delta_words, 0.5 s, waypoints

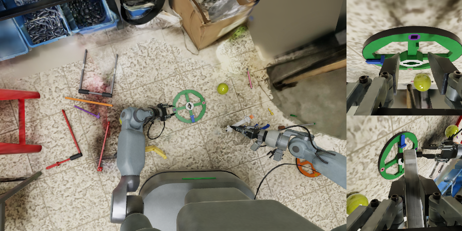R 376 921 -11, -74 61 28, -67 -69 -26, 16. L 98 1062 80, 68 71 17, -24 0 97, 35. Camera 1105, 9 100 5, 100 -9 0

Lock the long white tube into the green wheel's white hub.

R left 40 down 10 away 50 tipaway 21 ccw 25 tipright 3 close 16 L tipaway 0 open 1
